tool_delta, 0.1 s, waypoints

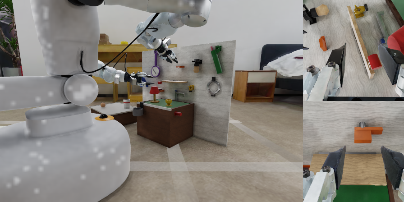R 146 -49 1087, 62 50 61, 70 0 -71, 43. L 13 69 1102, 99 12 -4, -11 95 28, 41. Camera 448, 0 18 98, 100 0 0

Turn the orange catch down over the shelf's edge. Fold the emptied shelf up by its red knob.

R499501499499500501502 L482517492506494489494
